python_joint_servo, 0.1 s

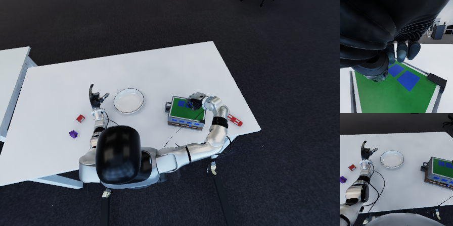R joints -34 -89 35 34 8 -54 40, 278 -287 124, -10 20 -98, -90 -44 0, 0, tips -8 -90 127, -9 -103 126, 0 -81 80, 14 -82 76, 29 -85 72. L joints -39 9 14 67 -1 -34 9, 466 183 118, 73 -64 24, 65 76 9, 88, tips -18 37 135, -21 148 127, 0 80 79, 14 84 74, 31 84 74. Camera -142 -125 831, 50 -6 -87, -14 -99 0
right.servo_j([-0.592, -1.553, 0.612, 0.587, 0.138, -0.943, 0.699])
right.gripper.move(0.000)
right.move_thumb(-0.008, -0.090, 0.127)
right.move_index(-0.009, -0.103, 0.126)
right.move_middle(0.000, -0.081, 0.080)
right.move_ring(0.014, -0.082, 0.076)
right.move_little(0.029, -0.085, 0.072)
left.servo_j([-0.684, 0.165, 0.244, 1.170, -0.023, -0.588, 0.156])
left.gripper.move(0.088)
left.move_thumb(-0.018, 0.037, 0.135)
left.move_index(-0.021, 0.148, 0.127)
left.move_middle(0.000, 0.080, 0.079)
left.move_ring(0.014, 0.084, 0.074)
left.move_little(0.031, 0.084, 0.074)

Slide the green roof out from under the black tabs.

right.servo_j([-0.572, -1.554, 0.613, 0.586, 0.118, -0.951, 0.667])
